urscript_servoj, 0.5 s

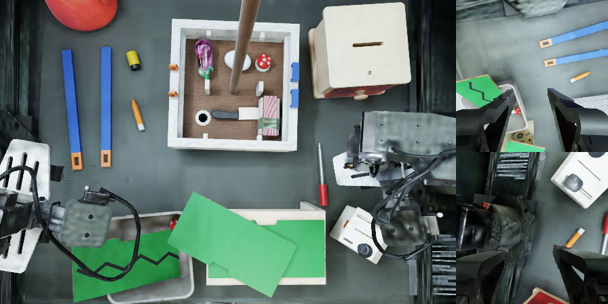R joints -6 -7 27 10 104 -103, -13 -286 176, -21 -56 -80, -19 83 -53, 49. L joints -13 -22 26 -1 85 -4, -50 243 208, 0 0 -100, 98 -17 0, 42. Camera -2 3 701, 3 -3 -100, 0 -100 3
servoj([-0.1027, -0.1265, 0.4632, 0.1718, 1.8197, -1.7919]) # right
rq_move(57) # right
servoj([-0.2318, -0.3822, 0.4480, -0.0095, 1.4912, -0.0657]) # left
rq_move(88) # left

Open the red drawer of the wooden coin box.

servoj([-0.0550, -0.1764, 0.4397, 0.0944, 1.8156, -1.3707]) # right
rq_move(86) # left
